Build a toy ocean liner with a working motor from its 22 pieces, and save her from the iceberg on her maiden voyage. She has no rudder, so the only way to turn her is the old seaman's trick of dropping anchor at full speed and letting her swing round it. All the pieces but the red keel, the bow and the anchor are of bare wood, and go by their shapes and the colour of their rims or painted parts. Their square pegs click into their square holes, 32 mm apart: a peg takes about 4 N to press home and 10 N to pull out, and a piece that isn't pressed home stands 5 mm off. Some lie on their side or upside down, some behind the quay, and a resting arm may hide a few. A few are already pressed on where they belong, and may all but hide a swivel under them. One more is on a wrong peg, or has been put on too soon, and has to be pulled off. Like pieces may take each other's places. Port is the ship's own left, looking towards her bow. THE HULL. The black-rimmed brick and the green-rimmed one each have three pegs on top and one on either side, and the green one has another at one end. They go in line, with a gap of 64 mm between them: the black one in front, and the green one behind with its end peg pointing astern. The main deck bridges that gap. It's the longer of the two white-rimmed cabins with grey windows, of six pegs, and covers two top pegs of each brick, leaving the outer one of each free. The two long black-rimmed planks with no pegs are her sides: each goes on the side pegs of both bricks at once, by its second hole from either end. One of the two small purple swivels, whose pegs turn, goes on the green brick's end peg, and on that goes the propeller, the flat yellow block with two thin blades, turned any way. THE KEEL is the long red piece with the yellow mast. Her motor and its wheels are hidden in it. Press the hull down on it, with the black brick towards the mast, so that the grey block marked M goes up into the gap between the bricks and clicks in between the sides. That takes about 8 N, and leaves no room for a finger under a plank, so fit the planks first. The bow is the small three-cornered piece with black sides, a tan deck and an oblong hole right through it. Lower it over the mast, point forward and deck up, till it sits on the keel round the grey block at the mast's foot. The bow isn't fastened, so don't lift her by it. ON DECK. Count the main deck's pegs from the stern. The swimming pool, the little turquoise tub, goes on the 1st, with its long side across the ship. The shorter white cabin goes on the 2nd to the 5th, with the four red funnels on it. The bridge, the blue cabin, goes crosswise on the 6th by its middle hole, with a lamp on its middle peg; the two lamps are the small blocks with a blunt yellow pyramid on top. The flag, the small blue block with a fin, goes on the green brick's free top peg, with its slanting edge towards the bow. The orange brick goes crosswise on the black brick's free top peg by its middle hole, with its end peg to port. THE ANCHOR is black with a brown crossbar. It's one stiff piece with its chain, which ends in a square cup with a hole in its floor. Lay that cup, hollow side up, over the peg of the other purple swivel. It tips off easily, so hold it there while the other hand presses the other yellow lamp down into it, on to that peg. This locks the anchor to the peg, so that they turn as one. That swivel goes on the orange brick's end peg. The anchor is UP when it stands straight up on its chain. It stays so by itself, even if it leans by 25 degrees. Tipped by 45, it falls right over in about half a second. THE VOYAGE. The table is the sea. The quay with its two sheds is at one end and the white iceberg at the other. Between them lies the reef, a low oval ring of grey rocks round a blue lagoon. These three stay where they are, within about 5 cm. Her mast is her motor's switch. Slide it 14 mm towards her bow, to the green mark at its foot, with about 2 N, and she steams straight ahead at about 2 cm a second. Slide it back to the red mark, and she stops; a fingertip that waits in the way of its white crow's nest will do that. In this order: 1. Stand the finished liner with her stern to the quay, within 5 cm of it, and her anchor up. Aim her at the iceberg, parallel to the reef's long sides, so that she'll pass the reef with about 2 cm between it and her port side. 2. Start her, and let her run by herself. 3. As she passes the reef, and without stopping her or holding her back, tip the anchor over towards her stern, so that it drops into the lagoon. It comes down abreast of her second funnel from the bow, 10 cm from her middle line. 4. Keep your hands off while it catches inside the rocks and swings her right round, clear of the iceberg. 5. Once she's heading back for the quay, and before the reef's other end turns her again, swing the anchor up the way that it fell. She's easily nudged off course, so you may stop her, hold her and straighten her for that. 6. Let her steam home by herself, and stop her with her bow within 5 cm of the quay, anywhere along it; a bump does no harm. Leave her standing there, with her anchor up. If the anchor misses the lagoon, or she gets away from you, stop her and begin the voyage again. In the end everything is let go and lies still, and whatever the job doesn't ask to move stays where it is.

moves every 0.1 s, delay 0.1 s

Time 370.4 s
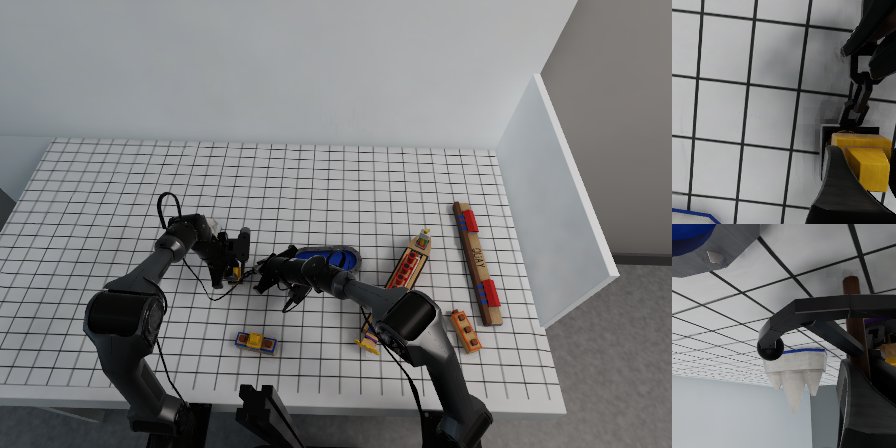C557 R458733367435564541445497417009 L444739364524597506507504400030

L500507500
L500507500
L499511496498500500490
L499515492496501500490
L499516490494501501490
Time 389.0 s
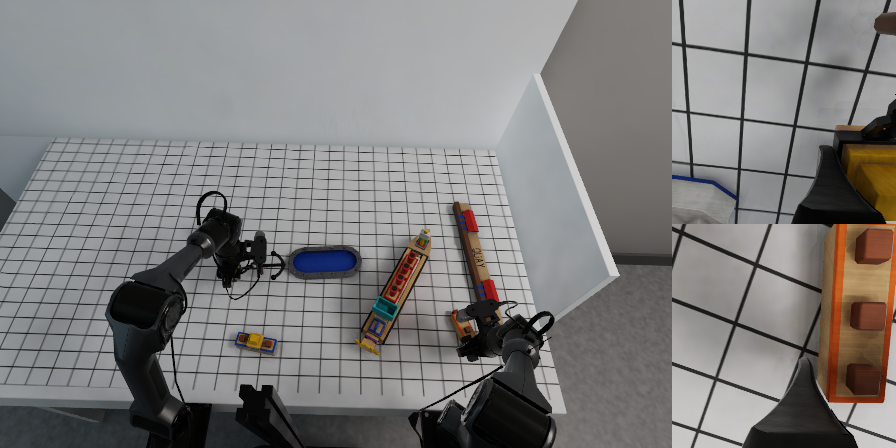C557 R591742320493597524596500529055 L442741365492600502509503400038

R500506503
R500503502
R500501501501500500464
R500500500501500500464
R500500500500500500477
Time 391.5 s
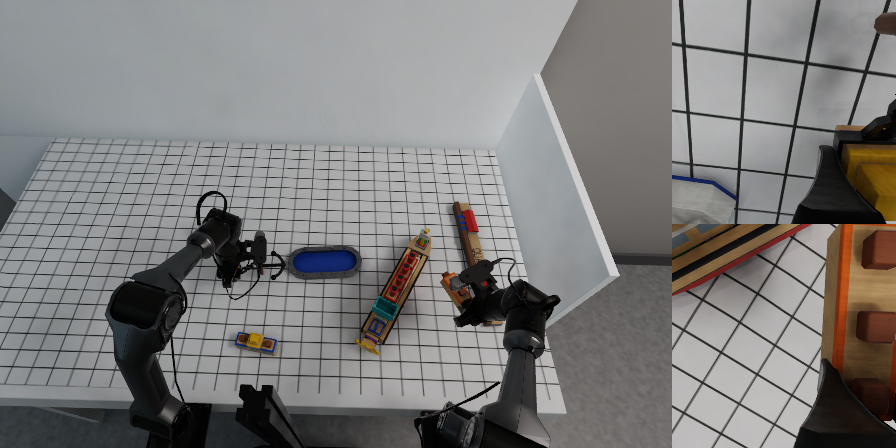C557 R579711334485592536586495550031 L442741365492600502509503400038

R459473505507485504490
R462477503507485504490
R461479500507484504490
R459480497507483505490
R463482497506485504490
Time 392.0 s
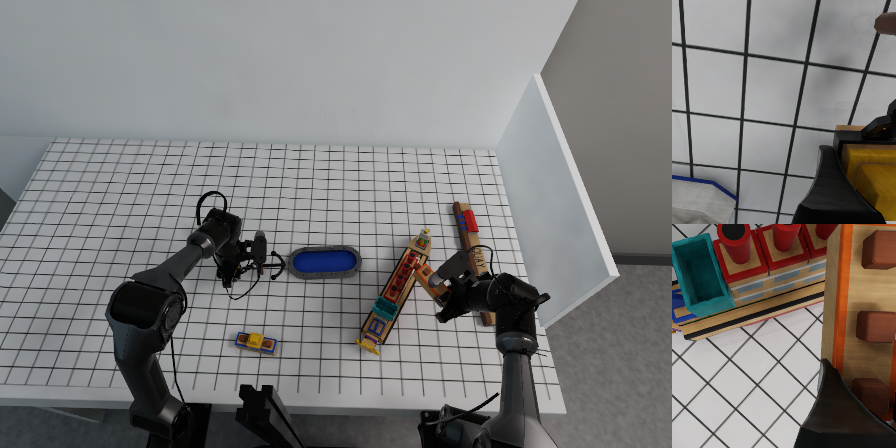C557 R563705336472588538575496567031 L442741365492600502509503400038

R462484494506485505490
R460485491505484505490
R464486491505485505490
R463489487505484505490
R461490484504483506490
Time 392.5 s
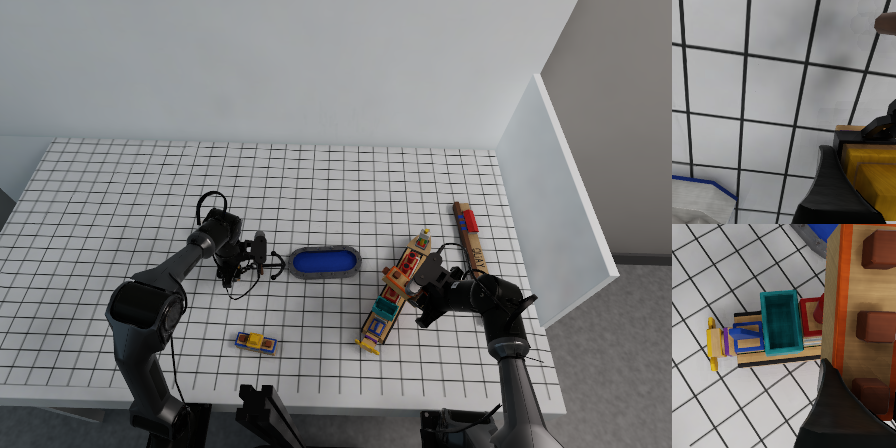C557 R548701334458584535559496581031 L442741365492600502509503400038

R466492484504485505490
R466494482503485506490 L505496493500500496490
R465496479503484507490 L511492487499500493490
R468496482504486506490 L512491485499500493490
R469497480504486506490 L517487478499500490490
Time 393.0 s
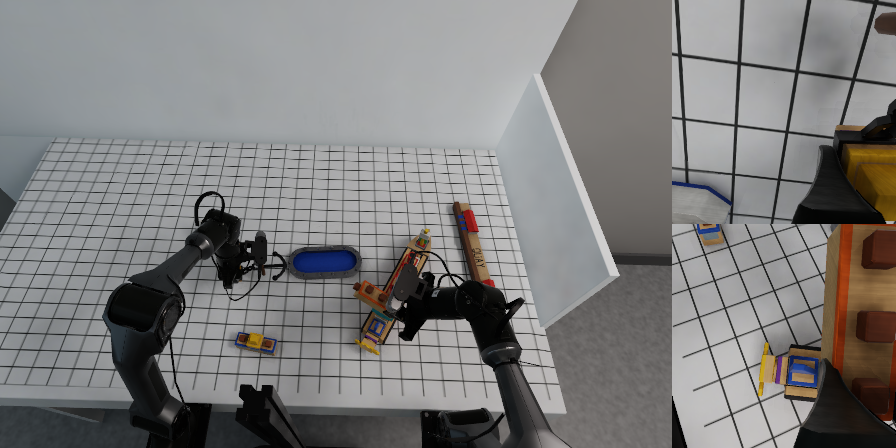C557 R533702327445580525539499592031 L444739363497600502509502400038

R469499477504486507490 L521485471498500487490
R471499477503486507490 L522484470498500487490
R472503474503486507490 L524483469498500485490
R472506472502485507490 L525482467498501485490
R475508472502486506490 L524483467498501485490
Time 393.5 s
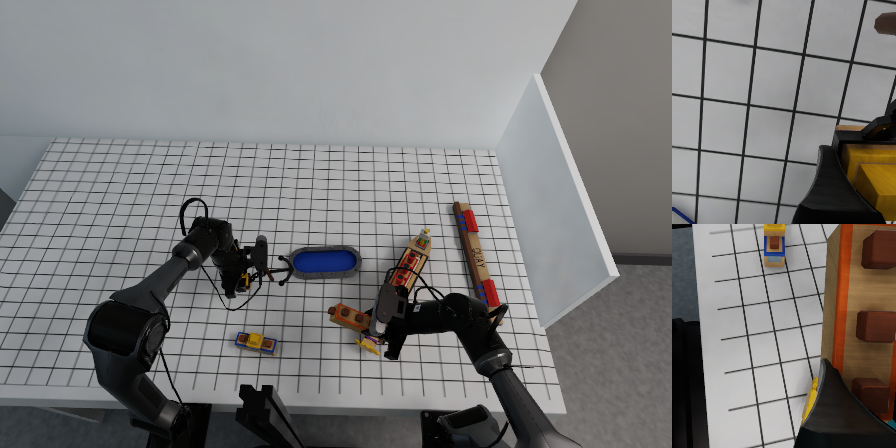C557 R521705317435575513520500598031 L453732352516599500510499400038

R480511476502488506490 L525481467498502485490
R485515479502491505490 L526481466499502484490
R488514483502493504490 L525482468499502485490
R492512489502496503490 L526481468499502484490
R496510494502498502490 L526480467499502484490
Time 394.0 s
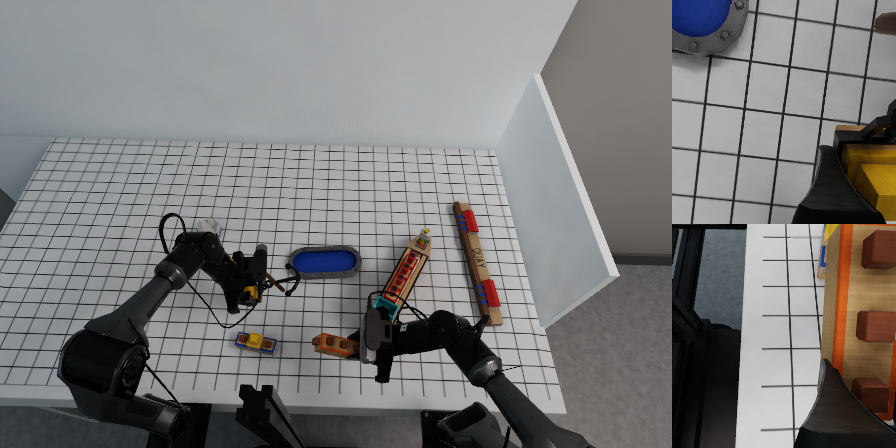C557 R515712308430571504506501600031 L462724341536593500508497400038

R498508497 L524482469499502485490
R499504499 L524481468500502484490
L525479467501503483490
R499498500 L522482471501503485490
R499498500 L522480471501503485490
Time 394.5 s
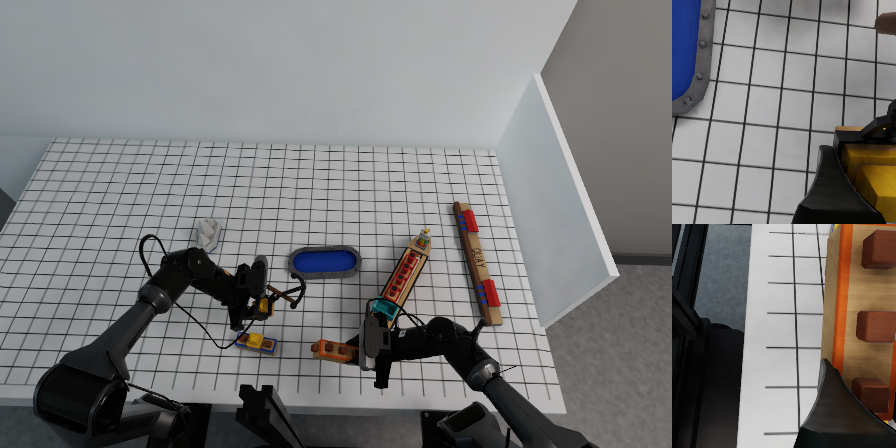C557 R515714307429571504505499600031 L472715330556583500505497400038

R499498500 L523479469501502483490
R499497500 L520482472501502485490
R499497500 L520481471501502484490
R499497500 L521479470502502483490
R499497500 L517482475502502486490
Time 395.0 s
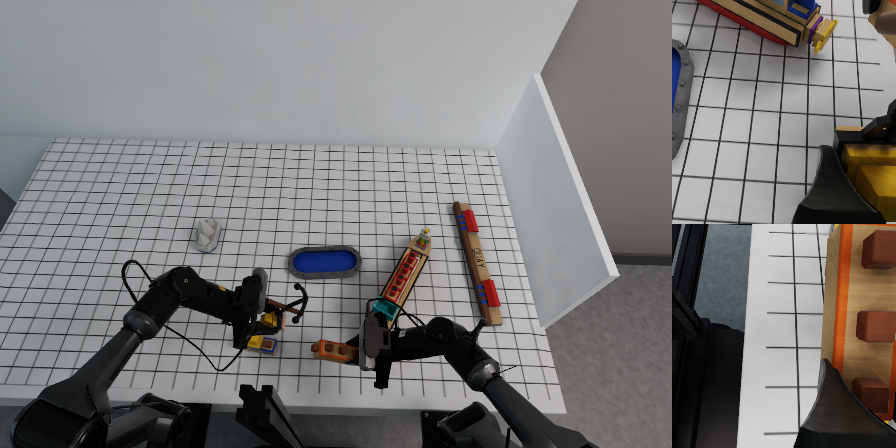C557 R515714307429571504505499600031 L478707320571571500502498400038

R499497500 L517483477502501486490
R499498500 L516485480502500486490
R499498500 L515486480502500487490
R499498500 L515491486502500490490
R499498500 L515497491501499493490
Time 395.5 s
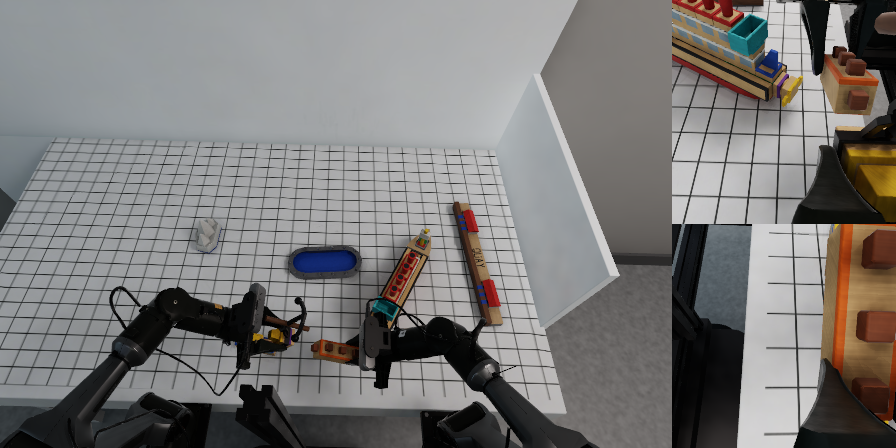C557 R515714307429571504506499600031 L485699310583555499499500400038

R499498500 L513501494501499495490
R499498500 L511502496500498496490
R499498501 L508501497500498497490
R499498501 L507503498
R500498501 L507504499
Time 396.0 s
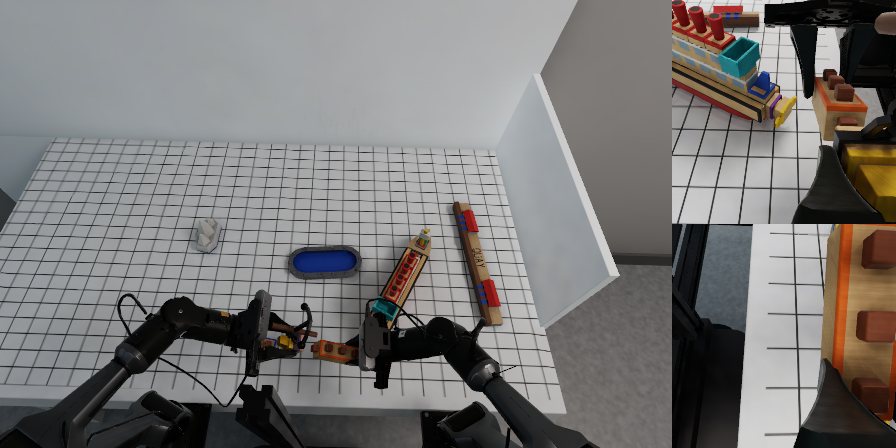C557 R514714307429571504505499600031 L490699308586551500499501400038

L507505500
L507506500
R499498501 L505506500
R499498501 L503506500
R499498501 L501505500
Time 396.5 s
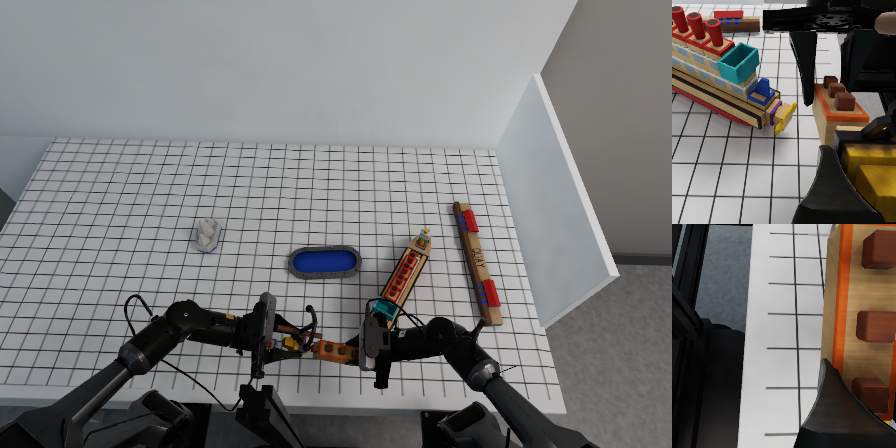C557 R514714307429571504505499600031 L492700308586550501500502400038

L500505500
L500505500
L500504500
L500504501
L500504500
L500504501
L500504501
L500504501
L500504501
L500504501
L502504501499500501490
L504504501
L505504501
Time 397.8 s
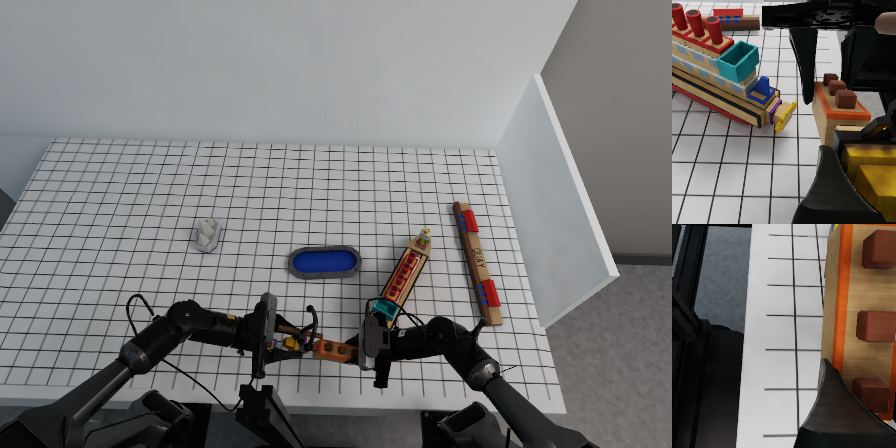C557 R514714308429570504505499600031 L492701308586551500499501400038

L505503501
L505502501
L505502501
L505502500
L505503500
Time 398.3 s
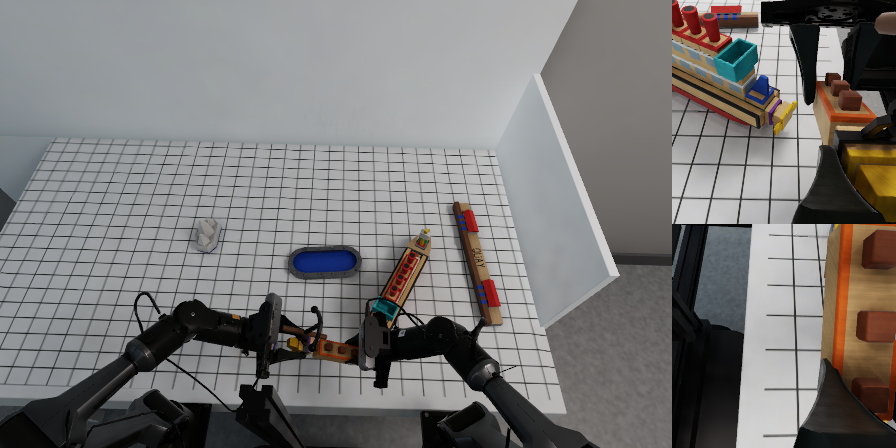C557 R514714308429570504505499600031 L494702308586551500499501400038

L505503500
L504504499499500500490
L503504499
L503504499
L502503499
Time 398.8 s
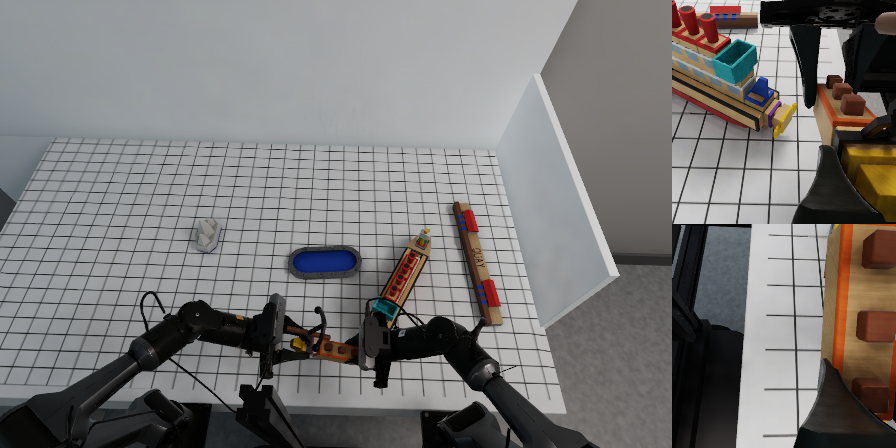C557 R514714308429570504505499600031 L495703308586551500499501400038

L501503499
L501502499
L501502499
L500502499
L500502499
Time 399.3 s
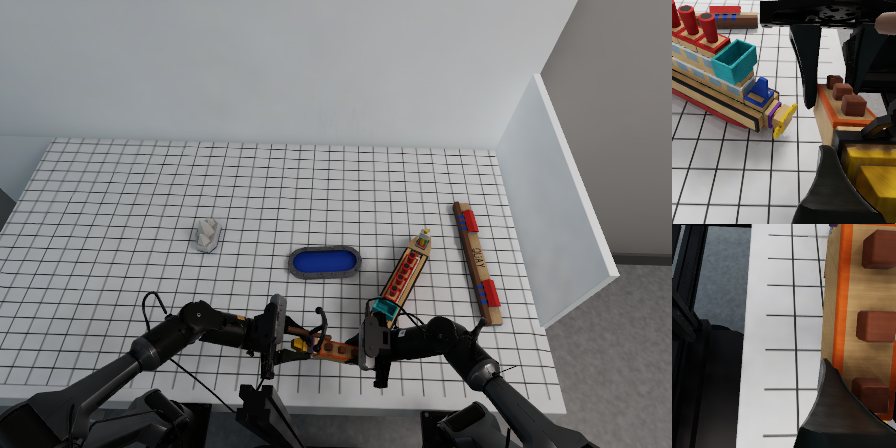C557 R514714308429570504505499600031 L496703308586551500499500400038

L500502499
L500502499
L500502499
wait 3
R498497501 L501503498499501501490
R496493501500500502490 L502505497
R494490502501500503490 L502506497498501502490
R493487503502500504490 L502507497498501502490
R491484505502501505490 L502508497497501502490
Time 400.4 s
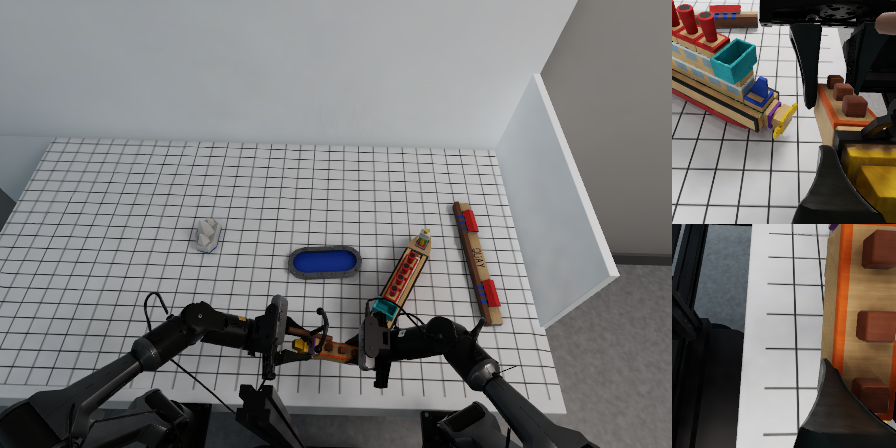C557 R514714307429571504505499600031 L496703307586551500499501400038

R490481505502501506490 L502509496497501502490
R491483504502501506490 L502507497498501502490
R491483504502501506490 L501506497
R491483505502501506490 L501506497498501501490
R491483504502501506490 L501506496498502501490
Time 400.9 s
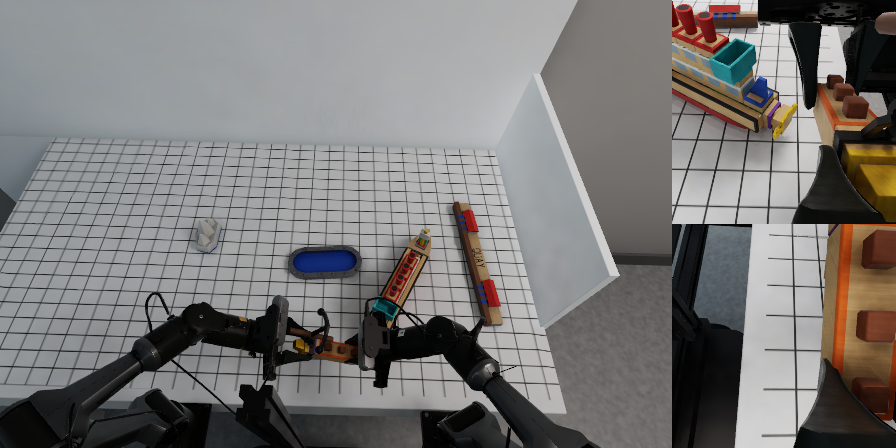C557 R514714308429571504505498600031 L496704307586551500499501400038

R493488503501501504490 L500504497
R495491503500501503490 L499502498498501501490
R496493502500501503490 L498501499
R497495502 L498499499499500500490
R499497502500501501490 L497498500
R500500501 L497499500
R501502500499501500490 L497498500500501500490
R501502500 L497498500
L497499500
L497499500
L497499501
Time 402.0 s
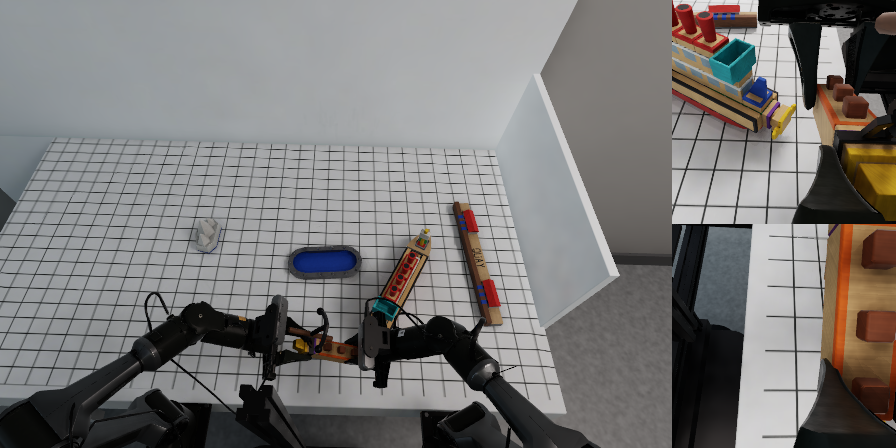C557 R514714308429570504505499600031 L496703307586551500499500400038

L497499500
L498499500
L498499501
L498499501
L498499500
L498499500
L498499500
L498499501
L498499501
L498499500500500501526
L498499500500500501526
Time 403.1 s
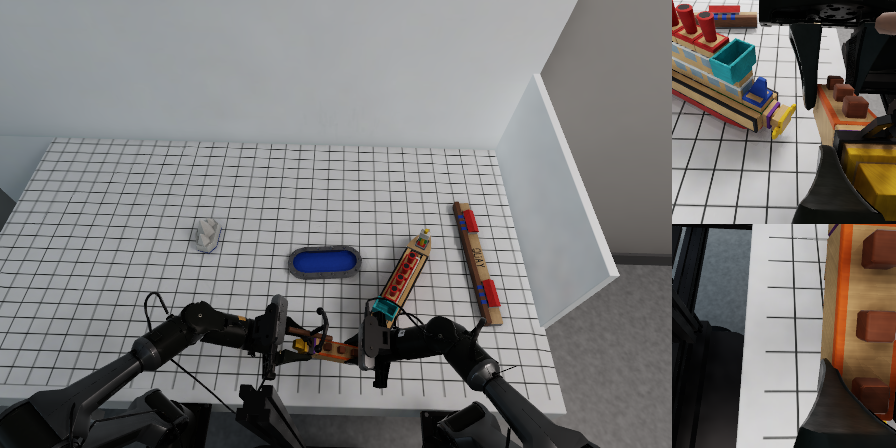C557 R514714308429570505506499600031 L496703307586551500499500400045

L498499500500501501517
L499498500
L499498500
L499498500
L499498500
L500498499
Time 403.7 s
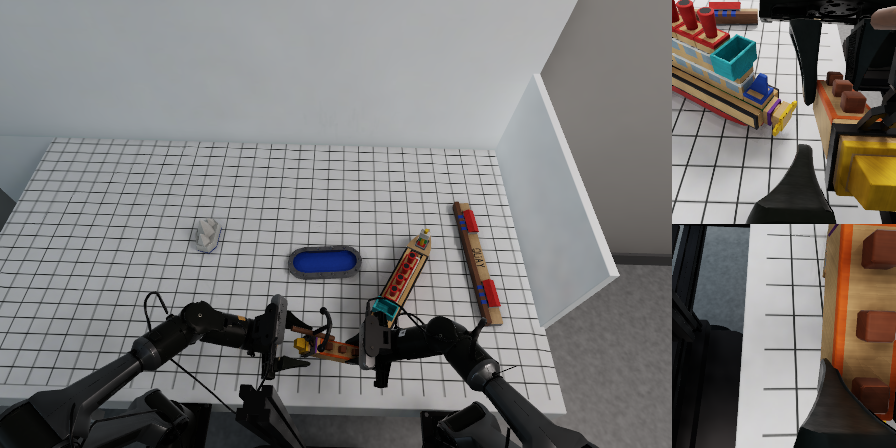C557 R514714308429570505506499600031 L496704308586552500500500400062

L500497499
L491493499
L482488500
L475482499
L472479498
L473480500502500500500
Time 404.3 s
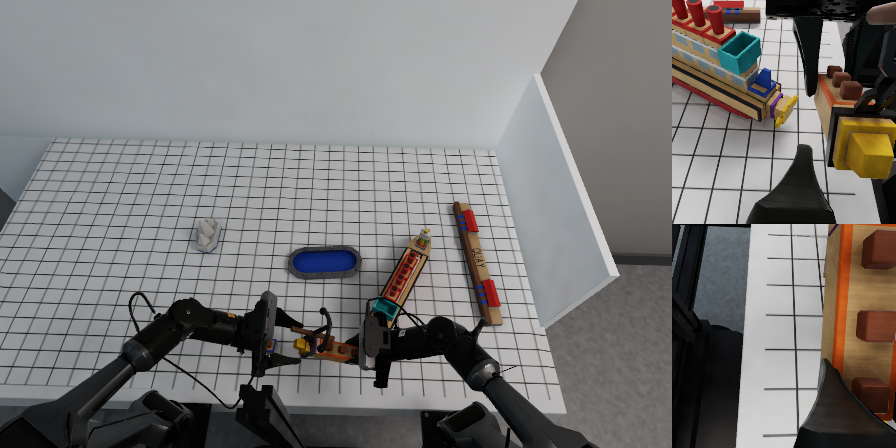C557 R514714308429570505506499600031 L489700309586552500500499400062

L474482503502499500500
L478485510504496501500
L481487516506494501500
L482489520508493502500
L483490521508492502500
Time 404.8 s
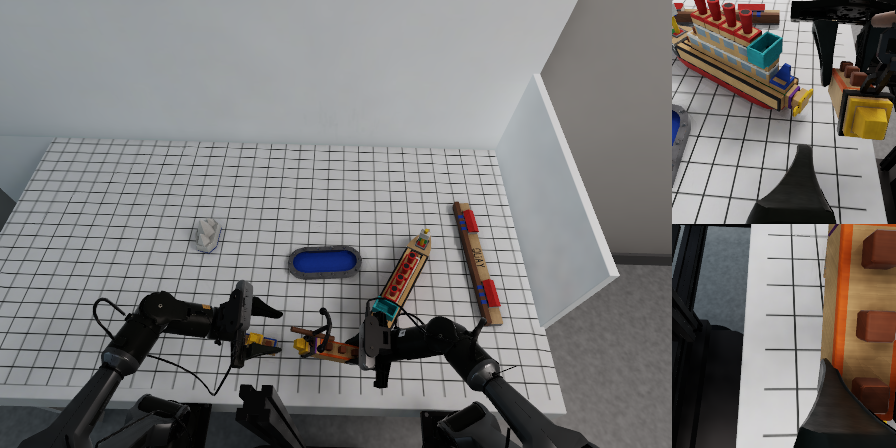C557 R514714308429570505506499600031 L480695314585552509508503400062

L485491518507494502500
L487492514506495502500
R495490506 L492494508504497501500
R491481512501500500490 L496495502
R490474521502502499490 L498496499
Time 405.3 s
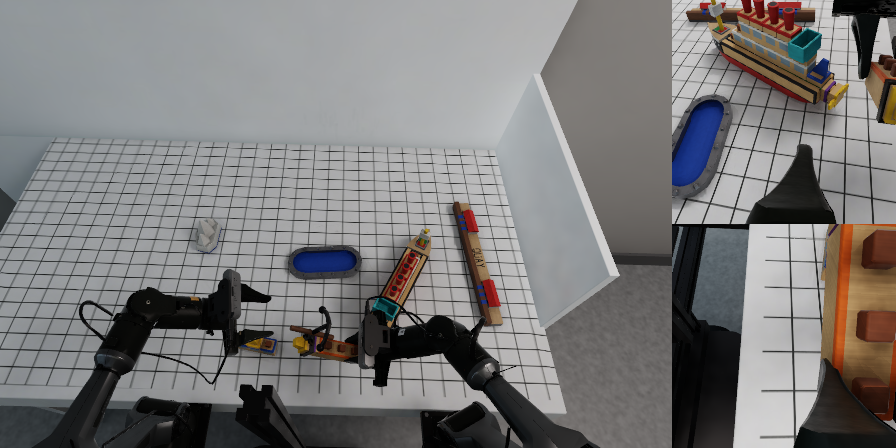C557 R513711310429570506506497600031 L476694320583552518516509402062

R493472525502503498490 L499496499
R495473527502504498490 L499497499
R500476529503505498490 L499497499
R505478532503506497490 L499497499
R508479535504508497490 L499497499
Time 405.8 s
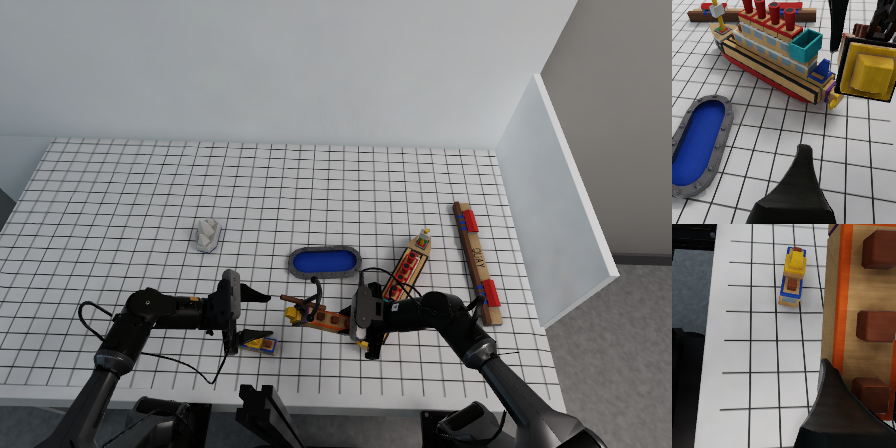C557 R511699321431571514510491599031 L476694320583552518516509402062

R513481537504509496490 L499497499
R516483538504509496490 L499497499
R519485537504509495490 L499497500
R522487536504510495490
R525489536503510494490
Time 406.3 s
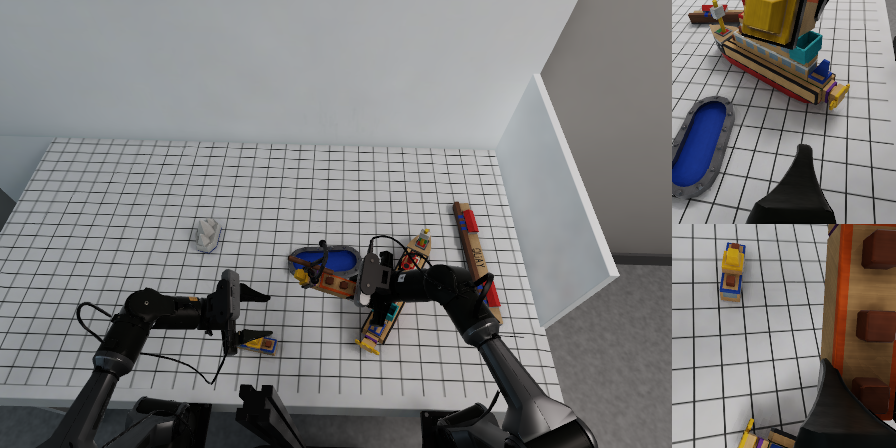C557 R517691337437573527521483596031 L476693320583552519516510402062

R527491536503510494490
R530494535502510494490
R533497533501510493490
R534498532501510493490
R536501530500510493490
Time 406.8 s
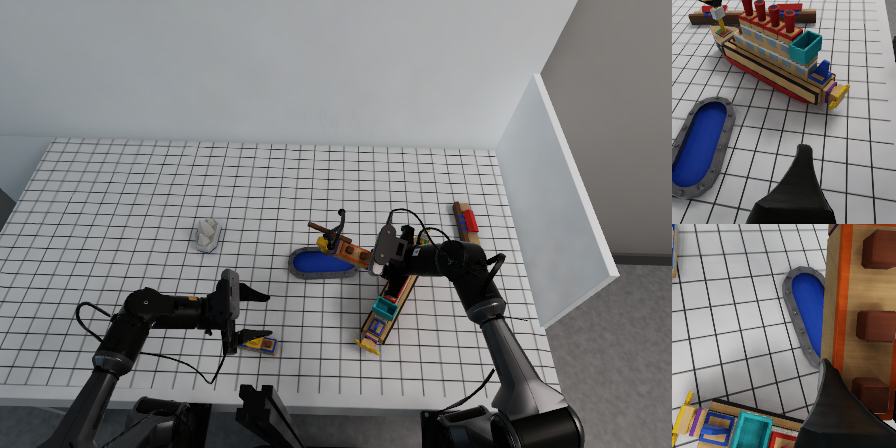C557 R529687350448577537532477592031 L476693320583552519516510402062

R538504529499510493490
R539506527499510493490
R540509525498509493490
R540511523497509493490
R540513522496508493490
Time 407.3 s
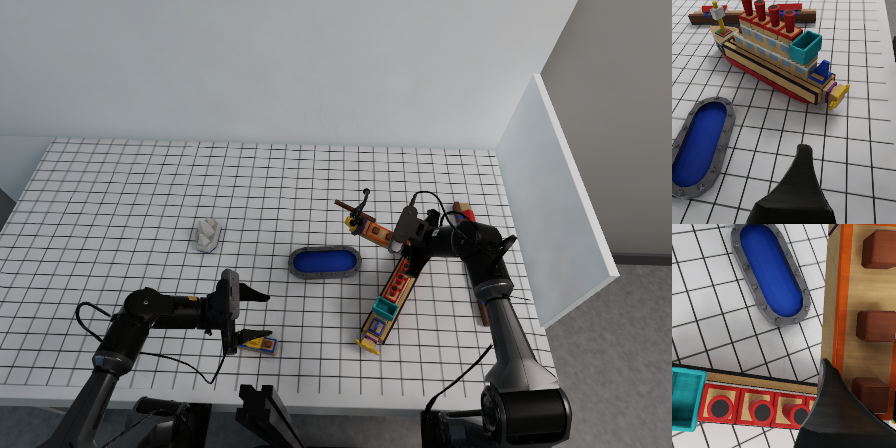C557 R545690361461582542542475587031 L476693320583552519516510402062

R540517519495507493490
R540520516493507493490
R540522514493506493490
R537526512491505494490
R535530510490505494490
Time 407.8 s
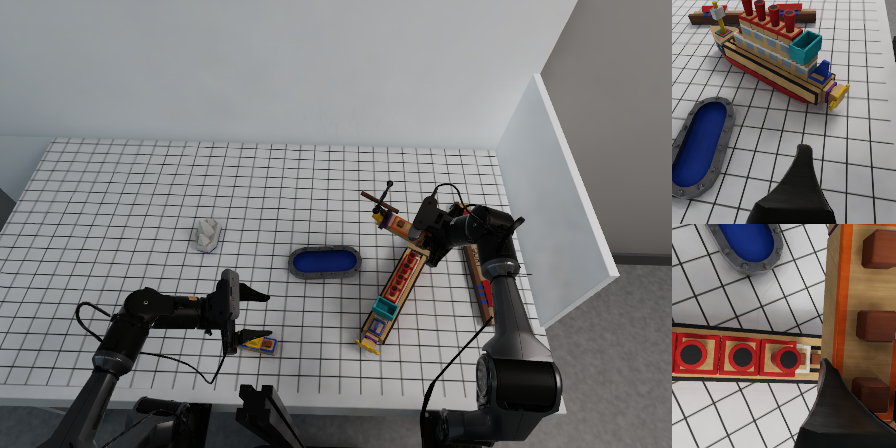C557 R559696367471588538548479585031 L476693320583552519516510402062

R533532508490504495490
R528536507489503496490
R522538506489502497490
R517537504489501498490
R512526502492501498490
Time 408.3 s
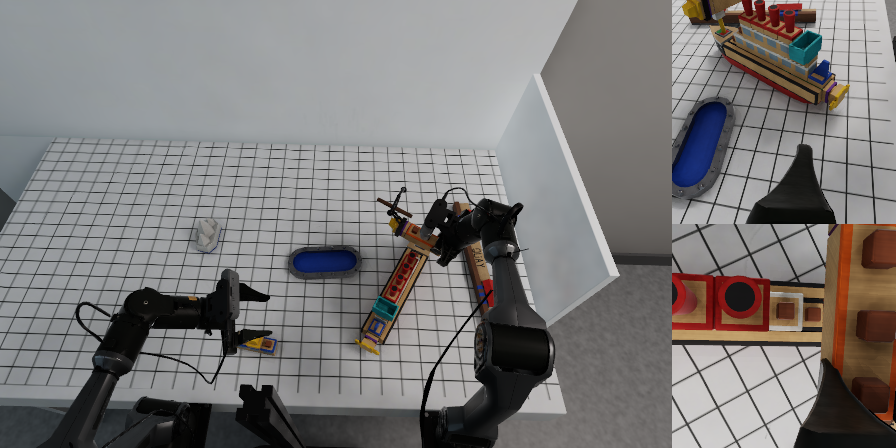C557 R569712370477594524551491585031 L476693320583552519516510402062

R506521502494500499490
R502517503495500499490
R499517503495500500490
R498515503496500500490
R498512502497500500490
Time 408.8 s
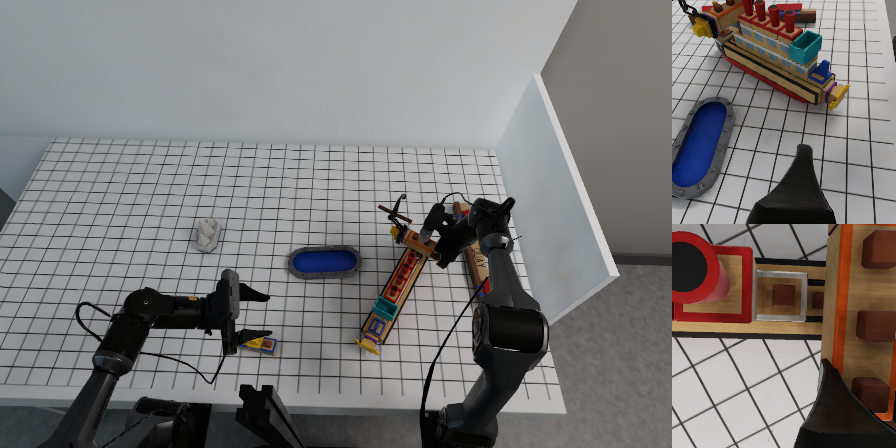C557 R571720372477596517551497586031 L476693320583552519516510402062

R499508502
R498507502499500499490
R497506503
R497507504499501499490
R497507505
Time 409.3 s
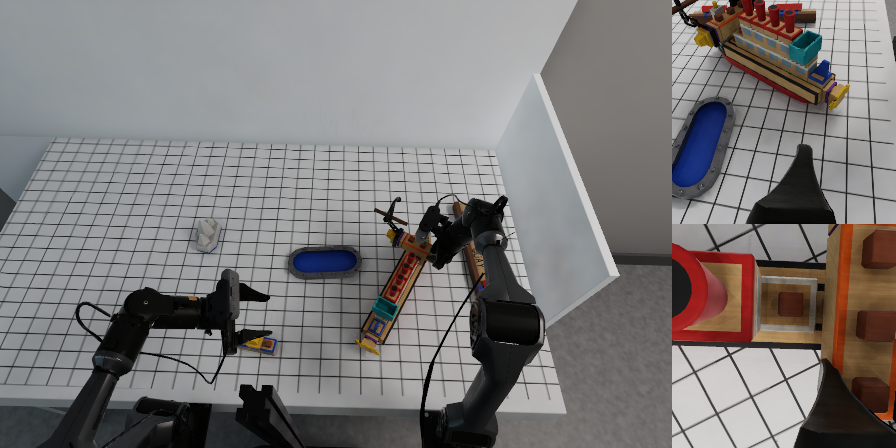C557 R569723372478596514551499586031 L476693320583552519516510402062

R498505504
R500503503
R501501503
R502500502
R502500502
